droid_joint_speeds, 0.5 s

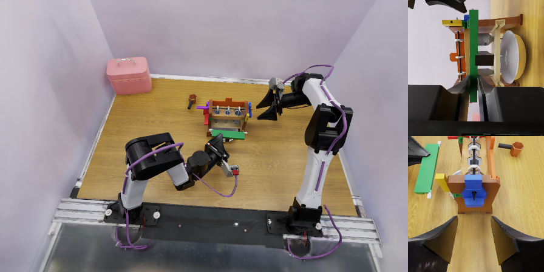R joints -3 131 116 -86 -69 -102, 428 -179 138, -2 94 -34, 100 2 0, 57. L joints -59 113 29 81 -20 90, 300 -19 108, 77 -64 -5, -3 5 -100, 12. Camera -171 36 843, 54 2 -84, 6 -100 2

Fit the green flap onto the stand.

[0.00, 0.00, 0.00, 0.00, 0.00, 0.00, 0.34, 0.03, 0.01, 0.01, 0.00, 0.03, 0.01, 1.00]
